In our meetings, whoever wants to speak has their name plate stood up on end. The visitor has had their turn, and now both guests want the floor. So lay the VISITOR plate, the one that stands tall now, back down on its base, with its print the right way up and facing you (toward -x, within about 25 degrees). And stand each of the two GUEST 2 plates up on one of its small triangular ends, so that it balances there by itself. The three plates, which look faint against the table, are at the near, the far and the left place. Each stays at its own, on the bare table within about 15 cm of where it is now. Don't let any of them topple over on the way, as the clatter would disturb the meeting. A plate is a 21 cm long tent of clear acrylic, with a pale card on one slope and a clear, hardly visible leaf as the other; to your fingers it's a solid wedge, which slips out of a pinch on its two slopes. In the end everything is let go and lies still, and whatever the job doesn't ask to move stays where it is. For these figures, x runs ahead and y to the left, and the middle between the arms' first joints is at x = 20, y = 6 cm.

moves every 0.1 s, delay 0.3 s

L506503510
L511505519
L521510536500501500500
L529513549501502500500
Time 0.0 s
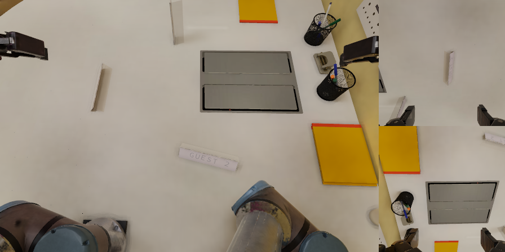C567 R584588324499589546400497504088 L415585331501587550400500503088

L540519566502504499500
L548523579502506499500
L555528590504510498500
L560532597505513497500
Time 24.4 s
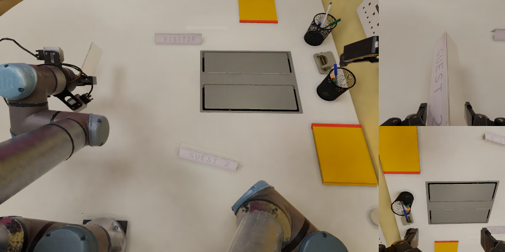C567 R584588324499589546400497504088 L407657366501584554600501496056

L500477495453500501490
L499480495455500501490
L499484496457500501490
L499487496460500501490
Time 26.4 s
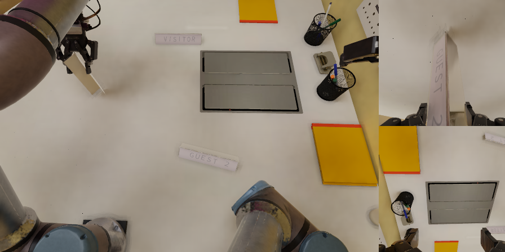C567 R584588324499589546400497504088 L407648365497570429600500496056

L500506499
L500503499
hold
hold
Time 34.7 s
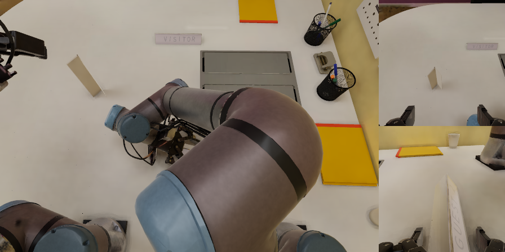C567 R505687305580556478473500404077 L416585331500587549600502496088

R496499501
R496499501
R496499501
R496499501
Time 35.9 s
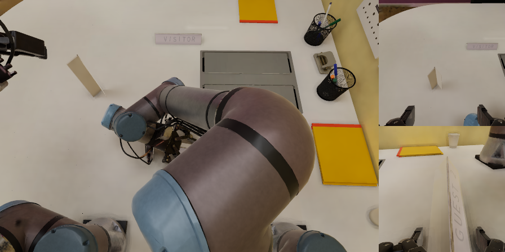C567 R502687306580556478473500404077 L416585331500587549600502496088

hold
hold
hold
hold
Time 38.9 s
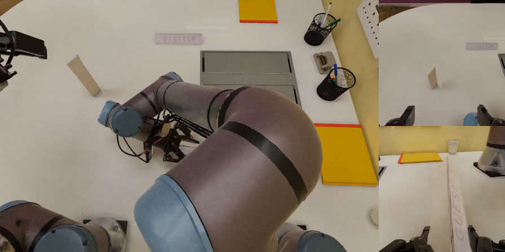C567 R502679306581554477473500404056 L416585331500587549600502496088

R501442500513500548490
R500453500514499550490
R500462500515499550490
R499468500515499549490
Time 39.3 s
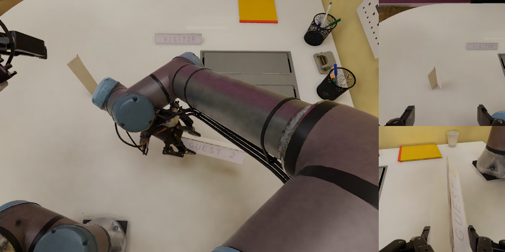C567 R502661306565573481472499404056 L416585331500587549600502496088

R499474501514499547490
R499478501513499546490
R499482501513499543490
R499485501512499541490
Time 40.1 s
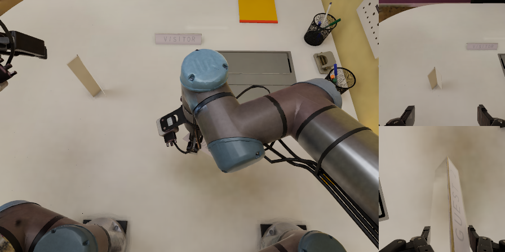C567 R502648306494600501473499404056 L416585331500587549600502496088

R499495501510500530490
R499496501509500528490
R499497501508500526490
R500498501508500524490
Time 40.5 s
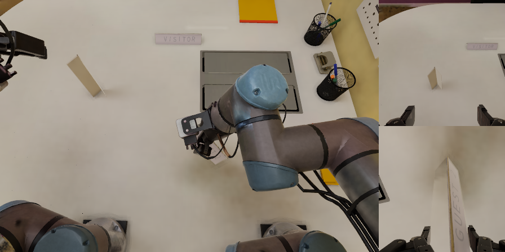C567 R502646306465593509473499404056 L416585331500587549600502496088

R500499501507500522490
R500500501506500520490
R500504500505500517490
R501507500504500514490
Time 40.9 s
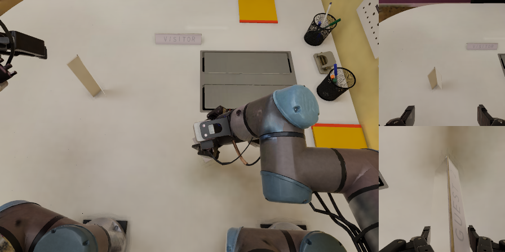C567 R502646306445582515473499404056 L416585331500587549600502496088

R501511500503500510490
R501514500502500506490
R501513500502500503490
R500512500
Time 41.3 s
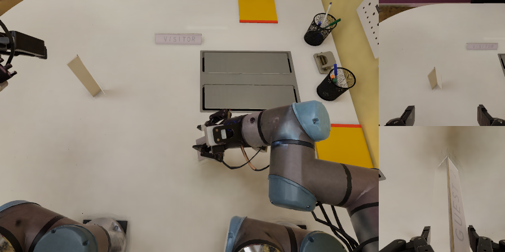C567 R502647306434573518473500404056 L416585331500587549600502496088

R500509500
R500506500
R500503500
hold
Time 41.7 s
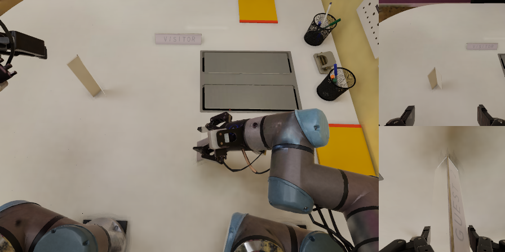C567 R502650306431570519473500404056 L416585331500587549600502496088

hold
hold
hold
R500500500
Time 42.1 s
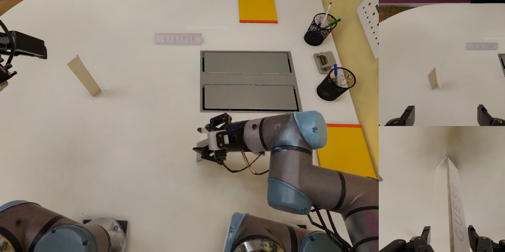C567 R502651306431570519473500404056 L416585331500587549600502496088

R500501500
R500502500
R500503500
R500503500
R500504500
R500500500
hold
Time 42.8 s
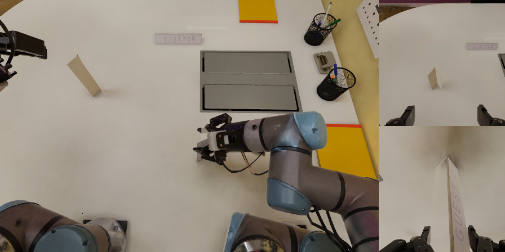C567 R502651306431569520473501404056 L416585331500587549600502496088

R500499499
R500498499
R500497499
R500497500
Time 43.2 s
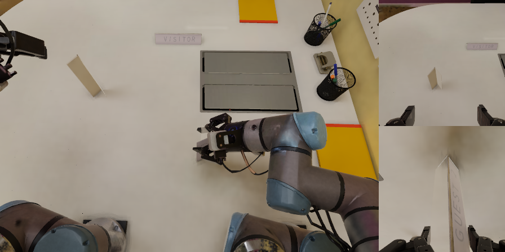C567 R502651306431569520473501404056 L416585331500587549600502496088

R500498500
hold
hold
hold
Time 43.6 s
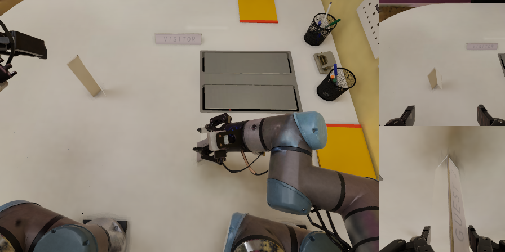C567 R502651306431569520473501404056 L416585331500587549600502496088

R500499500500500500517
R500499500500500500517
R500499500500500500517
R500500500500500500517
R500500500500500500515
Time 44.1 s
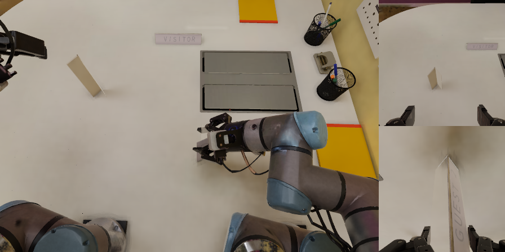C567 R502651306431570520473501404056 L416585331500587549600502496088

hold
hold
hold
hold
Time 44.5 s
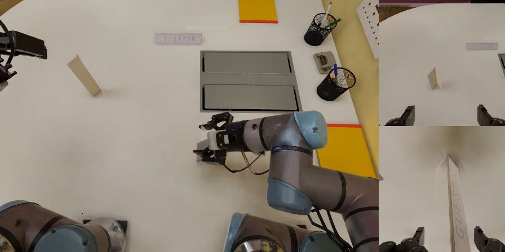C567 R502650306431570520473501404073 L416585331500587549600502496088

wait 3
R504491499501500500508
R509482498500500500508
R514463497500500500515
R517446497500500500515
R522426500499503499510
R527411502497506498507
R540403507491521493500
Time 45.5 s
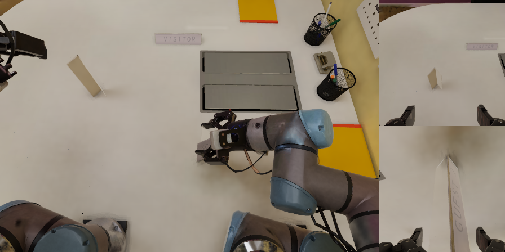C567 R503647306431570520473501404079 L416585331500587549600502496088

R552401510484535489500
R568406514481549486500
R581411517479558485500
R593420519482562487500
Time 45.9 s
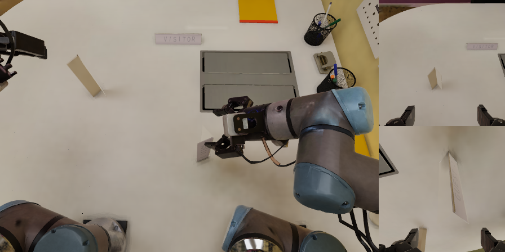C567 R510627307434572522467499406088 L416585331500587549600502496088

R602427521485563488500
R609435522489562490500
R614441523492561491500
R614450523496556493500
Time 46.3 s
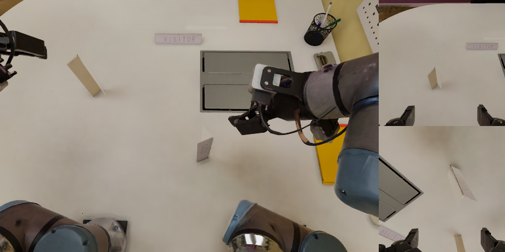C567 R528606311455583533430491429088 L416585331500587549600502496088

R613456523499551494500
R602467522500540496500
R593477522501530497500
R573491521501519498500
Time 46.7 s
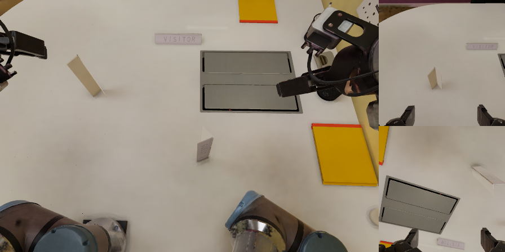C567 R555592316481588543404493473088 L416585331500587549600502496088

R556503521501511499500
R536506515500506499500
R521506510500503500500
R511505506
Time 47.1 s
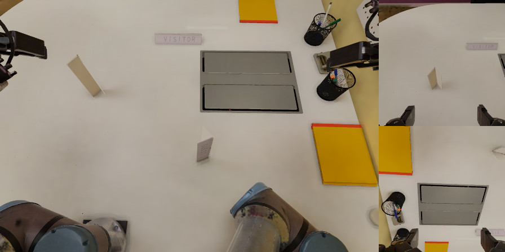C567 R577586321496589546400496500088 L416585331500587549600502496088

R505503503
R503502501
R501502501
hold
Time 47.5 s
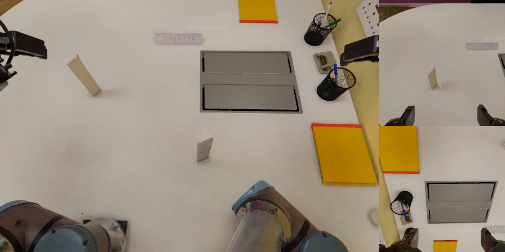C567 R584587324499589547400496504088 L416585331500587549600502496088

hold
hold
hold
hold
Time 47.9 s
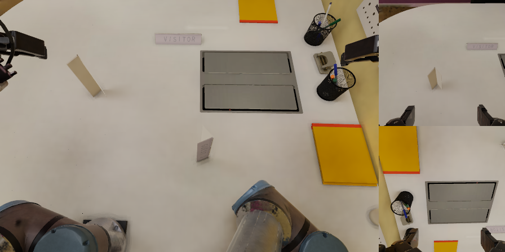C567 R584588324499589546400496504088 L416585331500587549600502496088

hold
hold
hold
hold
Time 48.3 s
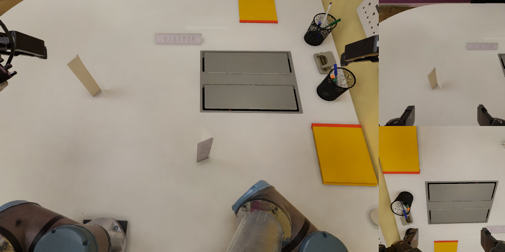C567 R584588324498589546400496504088 L416585331500587549600502496088

hold
hold
hold
hold
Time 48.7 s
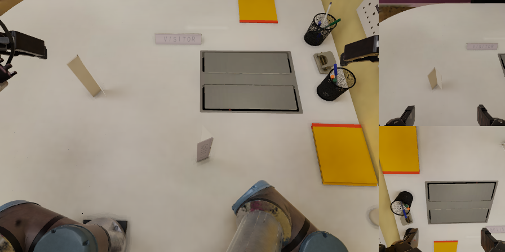C567 R584588324498589546400496504088 L416585331500587549600502496088

hold
hold
hold
hold
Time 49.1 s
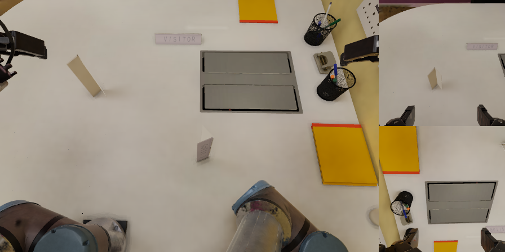C567 R584588324498589546400496504088 L416585331500587549600502496088

done
